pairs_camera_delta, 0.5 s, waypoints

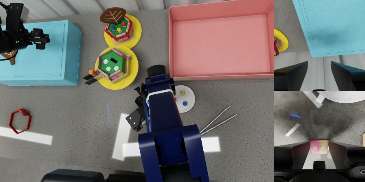R 38 86 717, -20 41 89, 59 77 -23, 38. L -318 -181 649, 24 -36 90, -97 -12 21, 44. Camera 726, -21 -13 -97

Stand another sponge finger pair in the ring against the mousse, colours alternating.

R: position x=-3 y=-1 z=-16 rotation rx=-0.1 ry=+0.1 rz=+0.7 grip=-38 | L: position x=+0 y=+0 z=+0 grip=-1
